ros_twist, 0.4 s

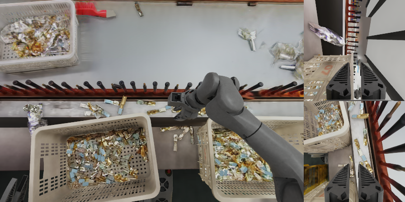R 472 -225 250, -6 21 -98, 99 -10 -8, 34. L 189 427 283, 98 -19 5, -4 7 100, 43. Camera 329 -97 1004, 27 -2 -96, 0 -100 2

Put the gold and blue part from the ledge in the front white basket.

right_twist: {linear: {x: 0.017, y: -0.007, z: -0.015}, angular: {x: -0.24, y: 0.09, z: 0.60}}
right_gripper: {position: 0.033}
left_twist: {linear: {x: -0.001, y: -0.003, z: -0.008}, angular: {x: -0.26, y: 0.00, z: -0.02}}
left_gripper: {position: 0.043}
